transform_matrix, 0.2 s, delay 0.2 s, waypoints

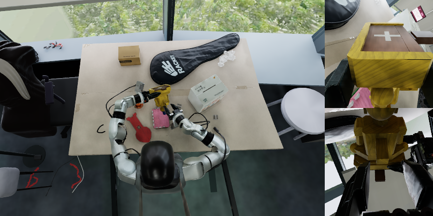R 327 -63 139, 81 46 -37, -37 88 28, 39. L 412 -1 138, 38 -89 -27, -50 -44 75, 62. Camera 3 -15 1039, 33 -2 -94, -6 -100 0
right matrix: -0.453 -0.375 0.809 0.327 0.088 0.884 0.459 -0.063 -0.887 0.280 -0.367 0.139; gripper: 0.039
left matrix: 0.778 -0.500 0.379 0.412 0.151 -0.438 -0.886 -0.001 0.610 0.747 -0.265 0.138; gripper: 0.062

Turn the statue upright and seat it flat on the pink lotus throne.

right matrix: -0.455 -0.373 0.809 0.343 0.073 0.889 0.452 -0.055 -0.888 0.265 -0.377 0.127; gripper: 0.040
left matrix: 0.773 -0.510 0.378 0.412 0.144 -0.439 -0.887 -0.001 0.618 0.740 -0.266 0.138; gripper: 0.021
